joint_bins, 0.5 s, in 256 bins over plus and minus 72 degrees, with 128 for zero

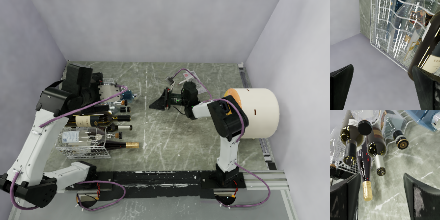R joints 25 114 53 53 -57 42, 335 25 129, 14 99 -7, 66 -15 -74, 61. L joints -22 64 83 -66 -10 67, 270 266 312, 69 -8 -72, -72 -15 -68, 87. Camera -189 1 931, 52 -4 -85, -1 -100 4

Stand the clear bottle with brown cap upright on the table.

131 135 135 130 128 131 180 126 130 126 128 124 132 255
